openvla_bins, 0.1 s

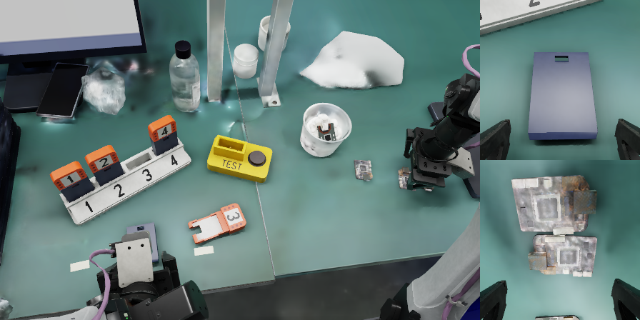R 379 22 803, -9 47 88, -15 86 -48, 75. L -177 186 659, -20 -32 92, 97 -16 15, 75. Camera 707, 8 -51 -86

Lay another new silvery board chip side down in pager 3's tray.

128 128 128 128 128 128 215 128 128 128 128 128 128 213
